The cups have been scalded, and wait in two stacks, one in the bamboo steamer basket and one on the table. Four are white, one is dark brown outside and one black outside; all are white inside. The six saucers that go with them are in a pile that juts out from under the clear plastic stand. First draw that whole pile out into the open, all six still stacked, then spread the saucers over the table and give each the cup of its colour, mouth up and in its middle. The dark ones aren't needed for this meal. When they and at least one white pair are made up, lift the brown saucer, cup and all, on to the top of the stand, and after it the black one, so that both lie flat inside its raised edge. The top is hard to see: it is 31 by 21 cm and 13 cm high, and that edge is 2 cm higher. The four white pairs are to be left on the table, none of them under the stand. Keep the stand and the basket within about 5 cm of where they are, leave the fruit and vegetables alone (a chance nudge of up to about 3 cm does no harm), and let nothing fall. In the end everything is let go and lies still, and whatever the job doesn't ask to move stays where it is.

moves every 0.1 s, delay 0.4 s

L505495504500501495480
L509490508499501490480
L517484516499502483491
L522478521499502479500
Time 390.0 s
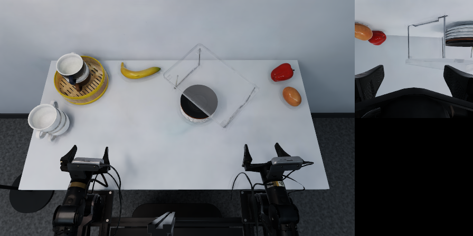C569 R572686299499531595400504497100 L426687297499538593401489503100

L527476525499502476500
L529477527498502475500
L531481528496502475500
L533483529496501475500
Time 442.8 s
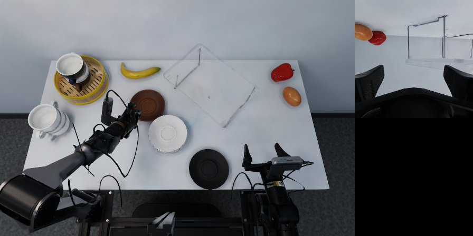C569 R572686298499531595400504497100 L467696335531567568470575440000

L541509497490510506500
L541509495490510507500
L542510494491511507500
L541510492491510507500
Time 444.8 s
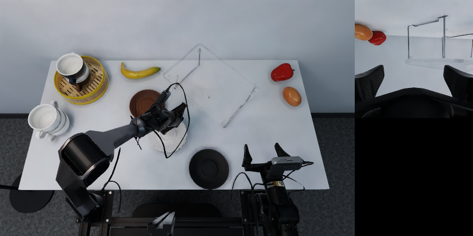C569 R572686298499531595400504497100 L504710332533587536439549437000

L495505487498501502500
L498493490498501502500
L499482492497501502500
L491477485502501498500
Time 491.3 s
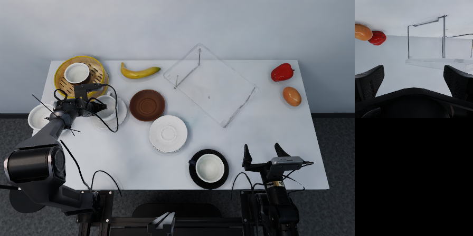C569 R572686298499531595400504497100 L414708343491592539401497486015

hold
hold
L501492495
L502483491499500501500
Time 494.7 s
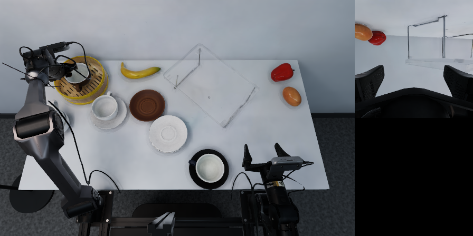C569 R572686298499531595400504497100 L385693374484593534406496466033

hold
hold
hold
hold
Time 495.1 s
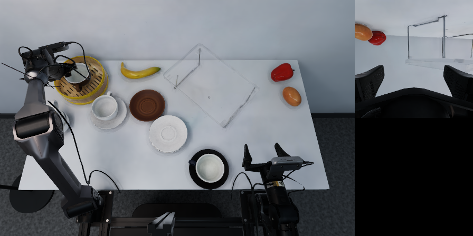C569 R572686298499531595400504497100 L384693374484593534406497465033

L498505502499499501500
L497511504
L497515506
L497516507
L497513509
L497508508
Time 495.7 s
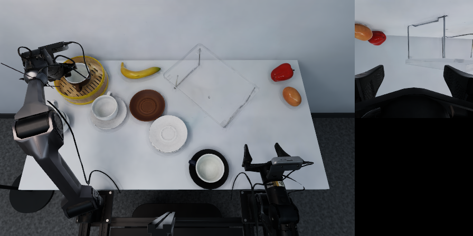C569 R572686298499531595400504497100 L384694374485593534406497465033

L498505507
L498505507
L497506507
L498507507
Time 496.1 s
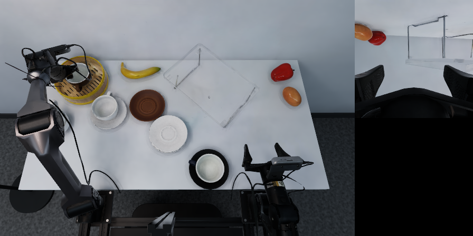C569 R572686298499531595400504497100 L384700375485594532406497465033

L498508507
L498505506
L499502505
L499499505
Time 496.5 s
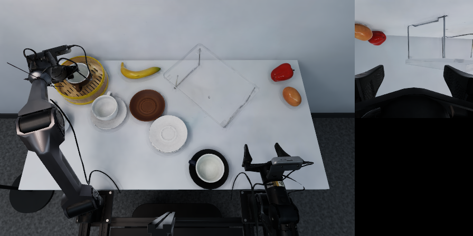C569 R572686298499531595400504497100 L383702376485594532406497465033

L499498504
L499499504
L499500503
L500500503
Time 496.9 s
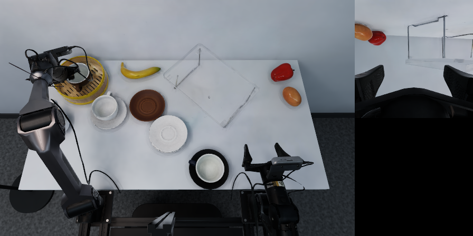C569 R572686298499531595400504497100 L383703377485593532406497465033

L501500502
hold
hold
hold
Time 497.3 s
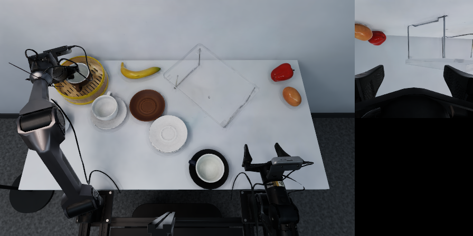C569 R572686298499531595400504497100 L382703377484593533407497464033

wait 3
L500500500500500499467
L500500500501500499467
L500501500500500499482
L501500500500500499494
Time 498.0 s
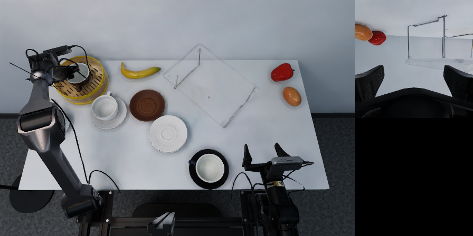C569 R572686298499531595400504497100 L382703378483593533407496464033

L501496500500500499494
L502491500500500499494
L502481500
L502471500
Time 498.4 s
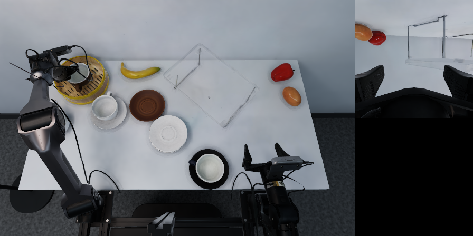C569 R572686298499531595400504497100 L382703378483593533407496464007

L501459501
L501450502503499500494
L500459502504499500494
L500469501504499500494
L500478501504499500494
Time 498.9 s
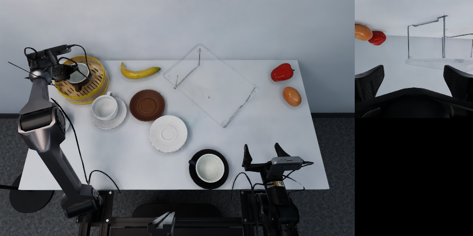C569 R572686298499531595400504497100 L383700377484594530406496465007

L500481502504499500494
L499481502504499501494
L499481502504499501494
L499483502504499500494
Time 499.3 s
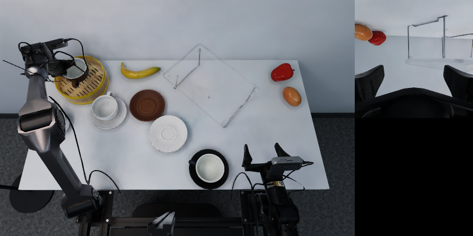C569 R572686298499531595400504497100 L383694377485594530406496465007

L499488502
L499495501
hold
hold
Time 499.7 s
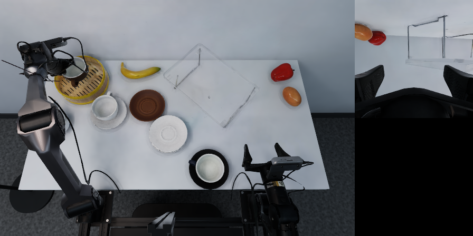C569 R572686298499531595400504497100 L383691378484593532407496465007

hold
hold
hold
hold
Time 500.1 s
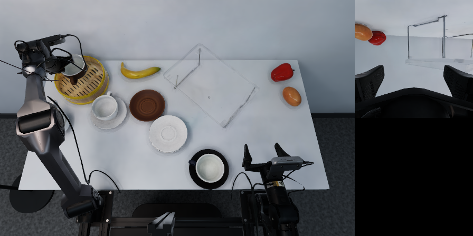C569 R572686298499531595400504497100 L383689378484593534407497464007

L509501498499503502494
L518501495498506504494
L532501493499512503494
L541501494500517503494
L537500496501516502494
L539500496501517501494
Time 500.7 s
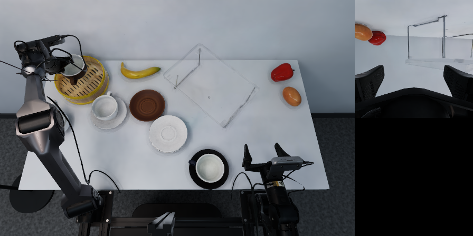C569 R572686298499531595400504497100 L384689376484593533407497465007

L542501495501518501494
L536501496501517501494
L538502496501518500494
L542502495501519500494
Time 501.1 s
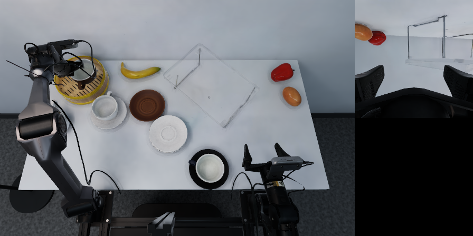C569 R572686298499531595400504497100 L396689374488593534402495480007

L536502495501516500494
L538503494501517500494
L541504494501519500494
L535504495501516500494
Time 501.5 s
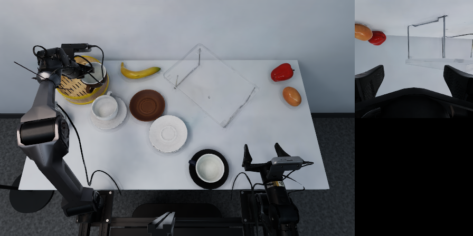C569 R572686298499531595400504497100 L407689371495593536400495498007

L537505494501517500494
L541506493501518500494
L533505494501516500494
L537506493501517500494
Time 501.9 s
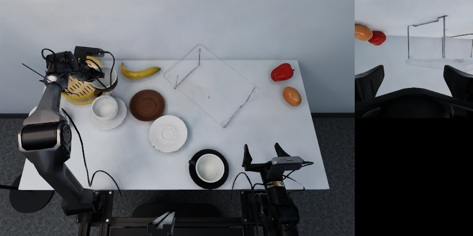C569 R572686298499531595400504497100 L419690369502593536401496516007

L540507492501519499494
L533507494500516500494
L537508493500517500494
L540509491500518499494
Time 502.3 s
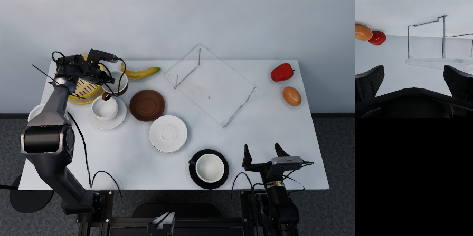C569 R572686298499531595400504497100 L429691366509593536406497533007

L533509492500515499494
L536509491500517499494
L539509491500518500494
L532508492500515500494
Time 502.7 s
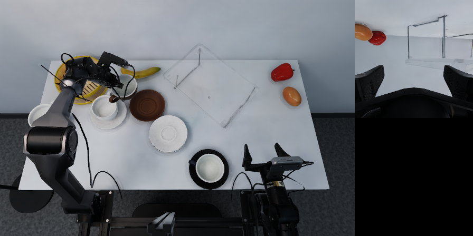C569 R572686298499531595400504497100 L440692364516593534413497549007

L533514491499516500494
L531520491498515500494
L525521493498512500494
L517526494498508500494
